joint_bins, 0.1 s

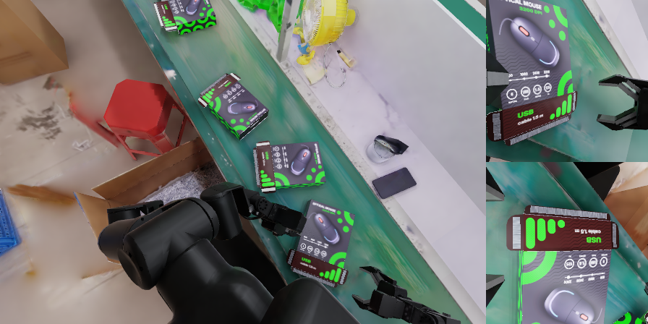R joints 8 -51 14 -122 18 1 80, 271 -184 100, -12 48 -87, 87 47 14, 75. L joints 30 28 -18 -149 -22 47 -53, 231 53 128, 27 -70 -66, -93 -36 0, 0. Camera 93 144 920, 20 22 -95, 74 -67 0

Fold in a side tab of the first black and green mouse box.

132 130 130 131 133 122 120 179 125 127 124 129 126 131 128 0
